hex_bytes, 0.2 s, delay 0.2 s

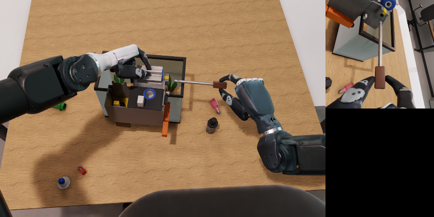R 147 664 406, -58 54 61, 5 -72 69, 15, tips 11 98 172, 12 135 181, -3 97 122, -22 100 124, -41 101 123. L -32 629 422, 64 76 -8, 13 -1 99, 2, tips -10 104 172, -10 130 183, 4 98 123, 23 100 124, 41 103 123. Camera 886, 0 89 45, 100 0 0

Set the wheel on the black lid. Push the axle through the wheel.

800800800800800800FFF80080080080080080080080080080080080080080080081780D81D80D81780DFFF800800800800800800800800800800800800800800800
